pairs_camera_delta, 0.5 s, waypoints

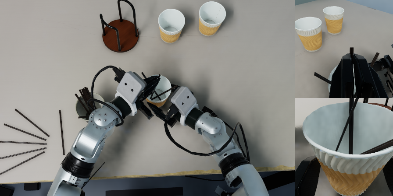R 29 -7 953, -75 -49 44, 63 -74 25, 62. L 20 -43 876, 70 -57 44, 70 66 -26, 3. Camera 939, 0 -32 -95

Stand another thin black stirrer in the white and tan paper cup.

R: position x=+0 y=+0 z=+0 rotation rx=-0.3 ry=-0.7 rz=-0.1 grip=-3 | L: position x=+9 y=+4 z=-3 rotation rx=+0.7 ry=+0.4 rz=+1.7 grip=-3
